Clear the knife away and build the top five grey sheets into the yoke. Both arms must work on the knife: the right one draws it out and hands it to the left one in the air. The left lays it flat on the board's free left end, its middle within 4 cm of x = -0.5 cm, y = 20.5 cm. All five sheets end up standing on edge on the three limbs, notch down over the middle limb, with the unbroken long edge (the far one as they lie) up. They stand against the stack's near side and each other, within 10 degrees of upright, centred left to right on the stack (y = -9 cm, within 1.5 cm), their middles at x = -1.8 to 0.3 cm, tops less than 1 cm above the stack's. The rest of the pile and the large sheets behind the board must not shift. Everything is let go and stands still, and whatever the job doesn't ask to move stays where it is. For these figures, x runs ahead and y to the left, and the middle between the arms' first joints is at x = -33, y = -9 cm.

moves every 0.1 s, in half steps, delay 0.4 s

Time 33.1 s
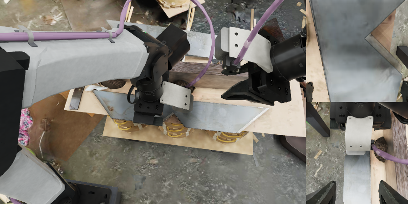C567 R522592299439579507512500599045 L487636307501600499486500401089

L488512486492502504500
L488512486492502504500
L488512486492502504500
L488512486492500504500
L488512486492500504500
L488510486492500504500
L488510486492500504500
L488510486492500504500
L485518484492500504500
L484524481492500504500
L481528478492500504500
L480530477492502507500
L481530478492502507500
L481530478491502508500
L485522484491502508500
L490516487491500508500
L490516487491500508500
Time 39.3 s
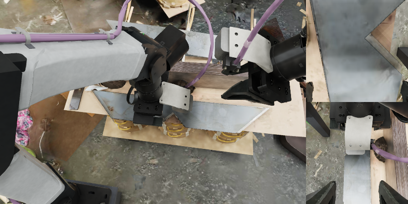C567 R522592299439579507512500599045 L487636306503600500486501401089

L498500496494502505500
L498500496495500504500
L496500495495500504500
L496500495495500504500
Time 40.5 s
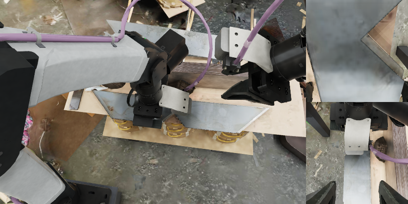C567 R522592299439579507512500599045 L486639306501600499486499401089

L496500495
L496500495
L496500495
L496502495
L496502495
L496502495
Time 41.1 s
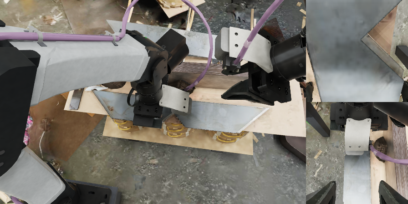C567 R522592299439579507512500599045 L486638306500600498486498401089

L496490495
L496478495
L498468496
L502458501
L506462505
L508470506505500494500
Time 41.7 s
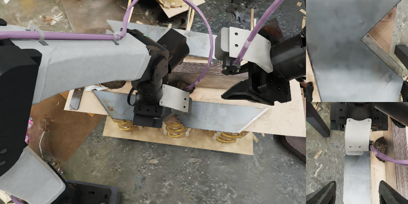C567 R522592299439579507512500599045 L486638305499600497486497401089

L508482506505500494500
L508488509506500492500
L510492510506500492500
L510498510506500492500
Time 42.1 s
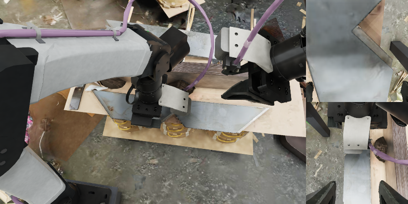C567 R522592299439579507512500599045 L485636304496600494486493401089

L510504510506500492500
L508510509506500492500
L507508508505500494500
L507504508505500494500
L508500509505500494500
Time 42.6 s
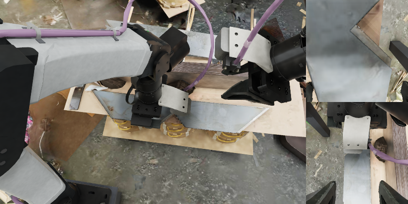C567 R522592299439579507512500599045 L485636304497600494486493401089

L507498508505500494500
L505498506504500495500
L505498506504500495500
L505498506504500495500
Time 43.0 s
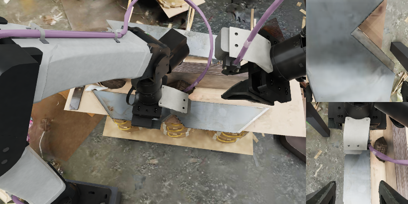C567 R522592299439579507512500599045 L485638304497600494486494401089

L505498506504500495500
L505498506504500495500
L506498505504500495500
L505498504504500495500
L503496502
L503496502
L503496502
L502496504
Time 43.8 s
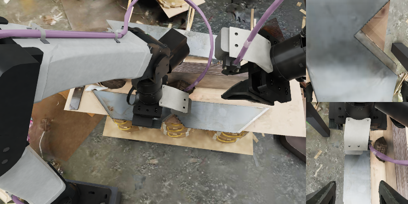C567 R522592299439579507512500599045 L486638305498600495486495401089

L503498502
L503500502
L503498502
L503498502
L503498502
L503498502
L503500502
L503498502
L503498502
L503498502
L503498502
hold
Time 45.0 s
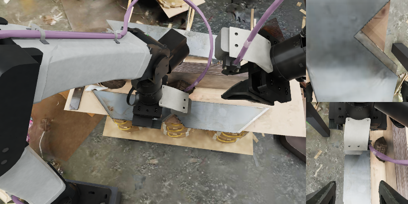C567 R522592299439579507512500599045 L486638305498600495486495401089

hold
hold
hold
L500478500
L500458500
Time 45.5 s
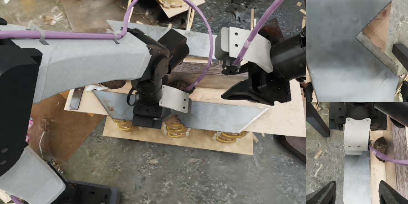C567 R522592299439579507512500599045 L486638305499600496486496401089

L500458500
L500462503
L501480506
L499492504
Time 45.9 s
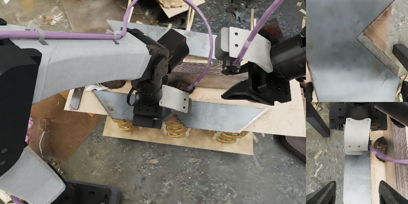C567 R522592299439579507512500599045 L486638305499600496486496401089

L501498506
L502504504
L502510504
L500516503
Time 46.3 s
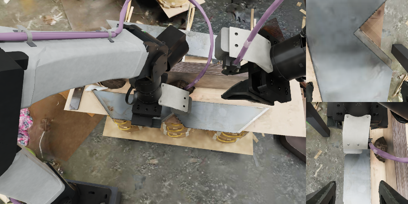C567 R522592299439579507512500599045 L486635305500600496486496401089

L497514500
L497510500
L498508499
L498506499
L498506499
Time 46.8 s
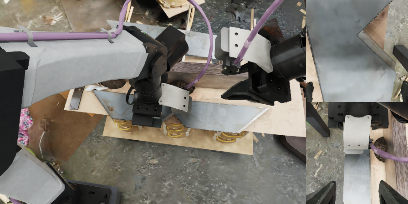C567 R522592299439579507512500599045 L486636305501600497486497401089

L497506498
L497506498
L497506498
L497506498
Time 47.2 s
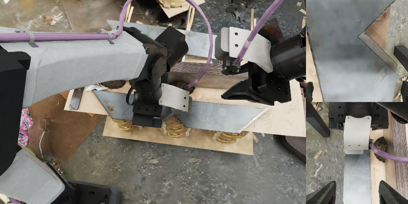C567 R522592299439579507512500599045 L486637305501600497486498401089

L497506498
L497506498
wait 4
L499500502
L499502502
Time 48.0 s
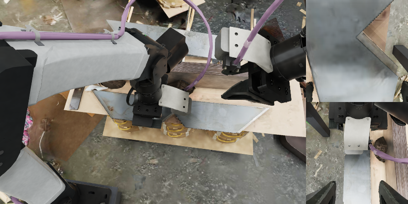C567 R522592299439579507512500599045 L486638305500600496486496401089

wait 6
L500498503502500501460
L500498503502500501460
L500500497500500500460
L500500497500500500460
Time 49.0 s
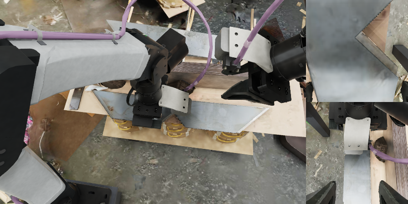C567 R522592299439579507512500599045 L486638305500600496486496401089

L500500497500500500460
hold
hold
hold
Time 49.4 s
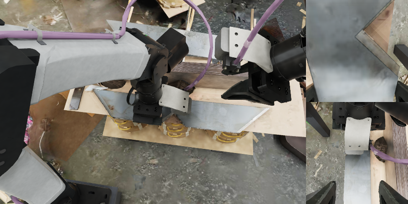C567 R522592299439579507512500599045 L486638305500600497486497401076

hold
L498480499
L498460499
L498442499
L498424499
L499408502
L502398504507500498460
L510400510520500490460
L521404516535500484460
L526410522543500479490
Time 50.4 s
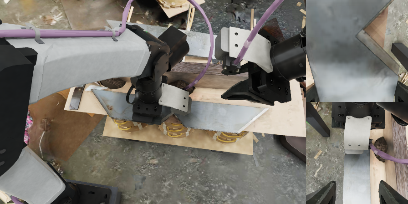C567 R522592299439579507512500599045 L485636305497600495486494401075

L529416522547500477490
L526424525548498479490
L527426530551498478490
L531422538555496476490
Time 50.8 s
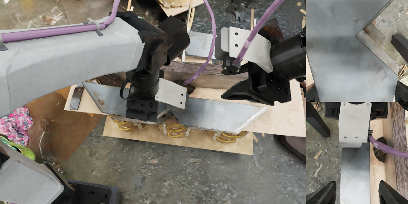C567 R522592299439579507512500599045 L483628305493600498486497401075

L537418545558496473490
L538426543549494471490
L538436543539494471490
L537446540530492473490
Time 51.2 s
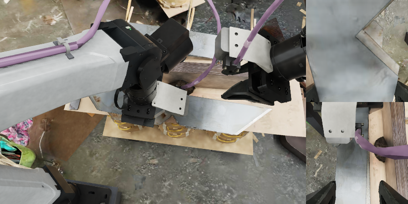C567 R522592299439579507512500599045 L482621303494599514482512402075

L537450538525492474490
L538450536525492474490
L538450536523494472490
L538450536523494472490
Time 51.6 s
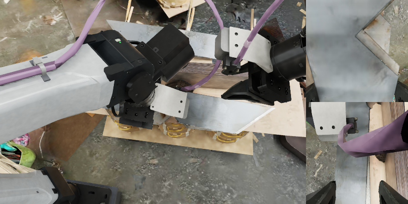C567 R522592299439579507512500599045 L482617304496596527480526406075

L539450534523494472490
L539450534523494472490
L539450534523494472490
L539450534523494472490
L539450534523494472490
L539450534523494472490
L538452533522494474490
L534460531518496479490
L528472526514498485490
L523480522510498490490
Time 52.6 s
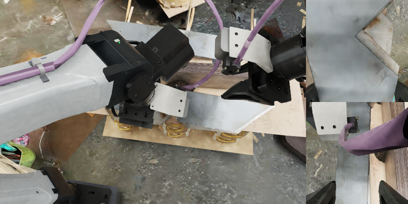C567 R522592299439579507512500599045 L482616304497596529481528406075

L522480521510498490490
L522480521510498490490
L523480520510498490490
L523480520510500490490
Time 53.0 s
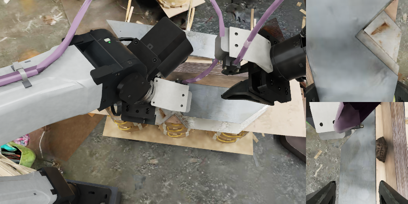C567 R522592299439579507512500599045 L484613306502594533484533407075

L523480520510500490490
L523480520510500490490
L523480520510500490490
L523480520510500490490
L521482518510500490490
L520482517509500492490
L515486514508500493490
L510488510504500495490
L508490509
L508490506
L508490506
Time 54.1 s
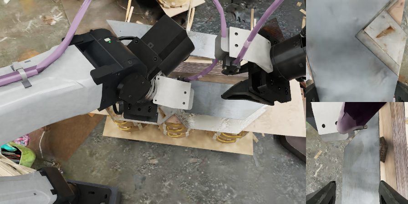C567 R522592299439579507512500599045 L486612307504593536485536408075

L506492505
L506492505
L506492505
L506492505
L506492505
L506492505
L505494504
L503498502
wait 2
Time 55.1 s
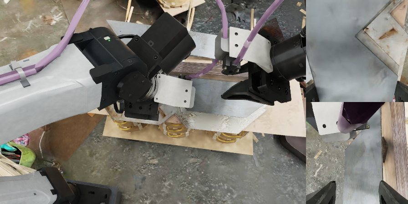C567 R522592299439579507512500599045 L486611308505593537486537408075

R490504510491500498500 L502500504517500498490
R480508520484498495500 L502500507532500494490
R473510530478498493500 L500502510546498492490
R468514529473500490500 L496506512549496491490
R473514522471502488500 L494506521553494492490
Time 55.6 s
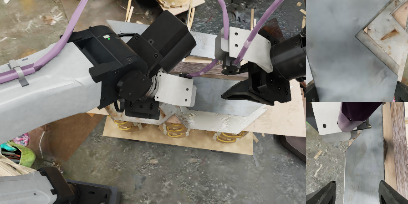C567 R522592299439579507512500599045 L487611308505593537486538408075

R474514521470502487500 L498500529557492490490
R476514519468502486500 L500494533561492488490
R474516518468502486500 L504488535562492487490
R478516513468502486500 L505484536561490485490
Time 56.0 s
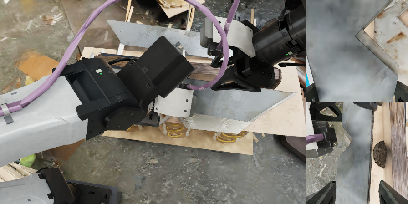C567 R517593305440580499509508599045 L487611307510584553484554417075

R482514507470502487500 L504478535556490485490
R488512503474502488500 L503474532552490484490
R495508494480502490500 L502470531541488485490
R496506492482500491496 L500470527536488485490
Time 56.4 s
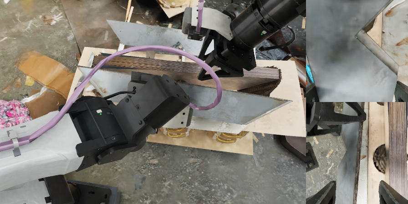C567 R512595311443582488509520598045 L487615307512571569483570431075

R495506494482500491500 L499474524535488486490
R493508500483500490500 L494482521534488488490
R491512498482500491500 L491490518533488490490
R492512497482500491500 L491492518532488491490
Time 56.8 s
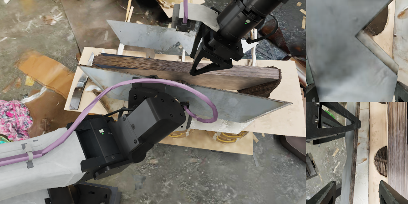C567 R509597314446582482510528596045 L487615308515560579484580442075

R496508495484500491500 L491488516527488490490
R500506490488500493500 L491484516523488490490
R502504487490500493500 L491480516520486487490
R504504488490500493500 L489482514518486489490
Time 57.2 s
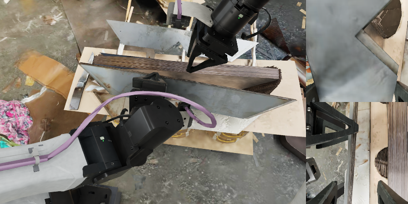C567 R507597316447582477510533594041 L488614309517551585487586451075

R503504490492500494500 L489486512514486491490
R503504490492500494500 L487492510513488492490
R503506490492500494500 L486494509513488492490
R503506490492500494500 L486494509512488494490
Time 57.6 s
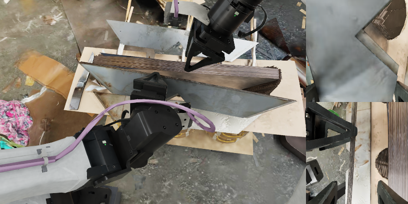C567 R506598316448582475510535593041 L489614310518546587487589455075

R503506490492500494500 L486494509512488494490
R503506490492500494500 L486494509512488494490
R503506490492500494500 L486494509512488494490
R503506492494498495500 L486494509512488494490
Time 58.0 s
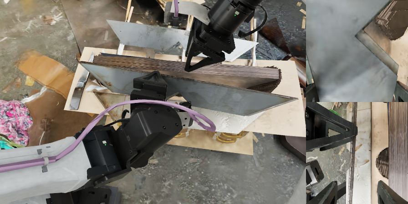C567 R506597316448582475510535593041 L489613310518545587488589456075

R501506496 L486494509512488494490
R501502498 L486494509510488493490
L488492509510488493490
L491490508512490491490
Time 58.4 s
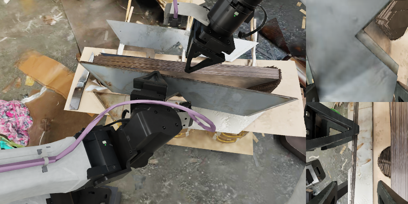C567 R506598315449582473511537592041 L489613310518545587488589456075

L491490508512490491490
L491490508510490490490
L491490508509490492490
L492490507509490492490
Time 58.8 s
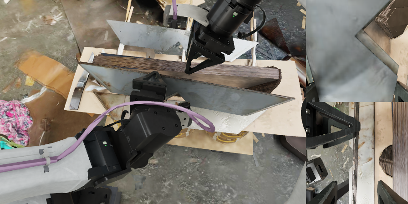C567 R507598315450582472511538592041 L488614310516545588487589457075

L492490507509490492490
L491490508509490492490
L491490508509490492490
L491490508509490492490
L491490508509490492490
L491490508509490492490
L494492508509492492490
L496492505506494492490
L499494504505496494490
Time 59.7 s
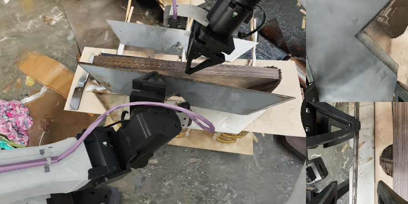C567 R507598315450582472511538592041 L488614310516544588488590457075

L500494503503498492490
L500494503503498492490
L502496501502498494490
L500496503
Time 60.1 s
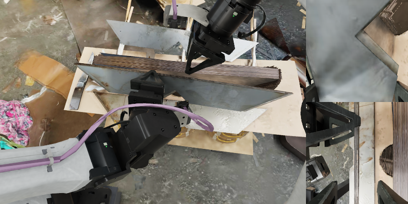C567 R507598315450582472511538592041 L487613311514542590489591459075

L502496501
L502496501
L502496501
L502496501
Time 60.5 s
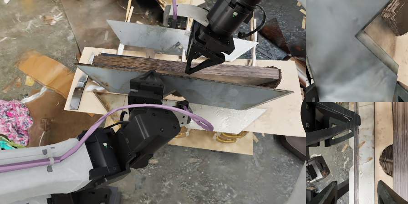C567 R507598315450582472511538592041 L487613311514541590490591460075

L502496501
L502496501
L502496501
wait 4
R494516495
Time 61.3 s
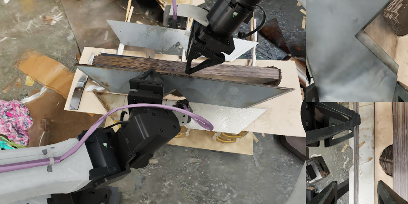C567 R507598315450582472511538592041 L487612311514540590492592461075

R487526490
R484536488
R486524495
R489514502506504502500
R492508504509506502500
R491508498506506502500
R490504497508504503500
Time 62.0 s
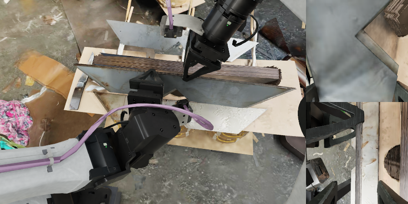C567 R505603312451581468509541591041 L487612311514540591493592461075

R487498500510504503500
R488498499509504504500
R490494500509504504500
R493488502508504503500
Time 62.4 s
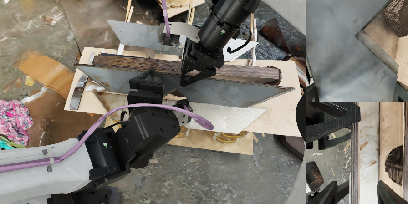C567 R504607312452581468510542590041 L487612311514540591493592461075

R495484504508504503500
R496482502508504503500
R496482502508504503500
R498482503508504503500
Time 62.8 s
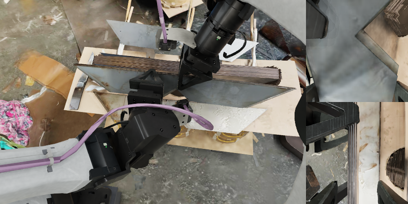C567 R503610311452582468510541591041 L487612311514540591493592461075

R499482502508504503500
R497480500508504503500
R499482502508504503500
R497480500508504503500
R497480500508504503500
R497480500508504503500
R497480500508504503500
R498480499508504503500
R498482499506502502500
R499490502
hold
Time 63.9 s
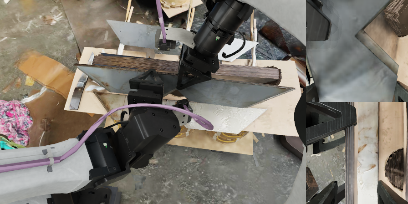C567 R502610312452582469511541591041 L487612311514540591493592461075

hold
hold
R499500502500502503460
R499500502500502503460
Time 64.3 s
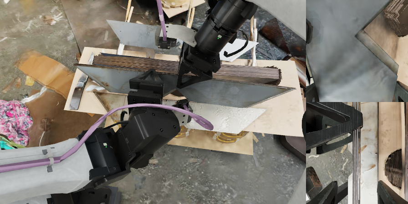C567 R502607311451582472511538592041 L487612311514540591493592461075

R499500502500502503481
R499500502502502501495
R499500502502502501495
R500500503502502501495
hold
